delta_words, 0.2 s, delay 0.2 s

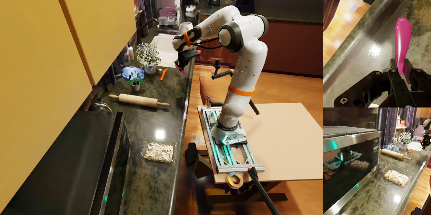R 156 759 1126, 1 100 0, -88 0 -47, 16. Camera 841, 0 73 69, 100 0 0

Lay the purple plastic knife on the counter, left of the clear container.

R left 18 up 21 near 74 cw 1 close 16
